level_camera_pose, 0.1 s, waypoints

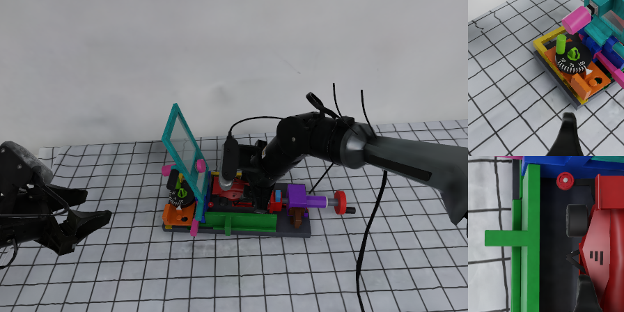R 8 484 369, -37 90 24, 7 -23 97, 40. L -236 371 251, 49 63 60, 78 0 -63, 58. Camera 577, -3 72 69, 100 4 0
R502621342463590524507477597040 L441593313549563560578500437058

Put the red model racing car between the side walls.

R502624343461591518507484598000 L441593313549563560578500437059
